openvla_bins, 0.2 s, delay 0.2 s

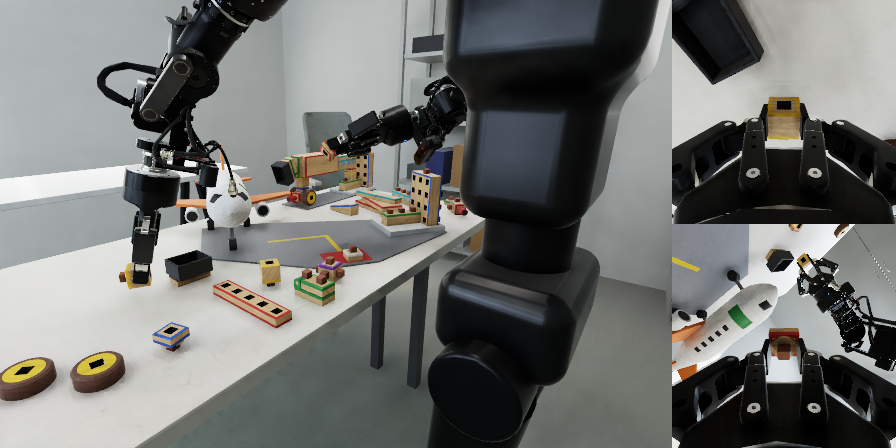R -5 -153 747, -92 36 -17, 7 -28 -96, 31. L -307 75 590, -23 95 21, 37 29 -88, 32. Camera 296, 0 -96 -29

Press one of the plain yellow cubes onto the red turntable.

128 128 128 128 128 128 0 137 122 131 142 108 114 0
